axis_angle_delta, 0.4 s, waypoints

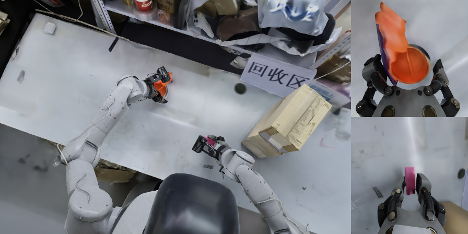R 371 -57 66, 36 47 -81, 93 -19 30, 27. L 539 242 28, 39 -34 -86, -66 -75 -1, 120. Camera 183 45 1206, 21 7 -98, 31 -95 0

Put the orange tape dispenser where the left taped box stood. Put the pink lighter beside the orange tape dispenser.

right position: 2.5 4.7 0.0; rotation: 0.05 0.72 0.70 2.3; gripper: 0.7
left position: -0.2 0.0 0.7; rotation: -0.06 0.95 -0.29 0.4; gripper: 12.1
